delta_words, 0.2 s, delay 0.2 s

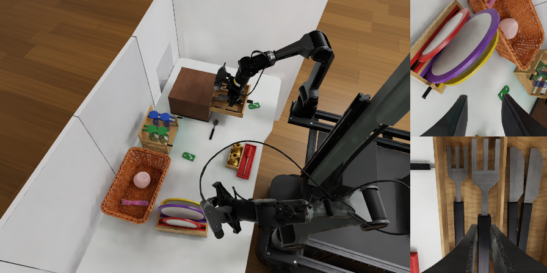R 119 961 776, -15 99 6, 28 -1 96, 10. L 22 844 257, -58 74 33, -39 -61 69, 30. Camera 1107, 0 85 52, 100 0 0

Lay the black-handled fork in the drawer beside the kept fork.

R left 2 down 17 near 1 tipnear 1 tipleft 1 close 10 L right 0 open 1
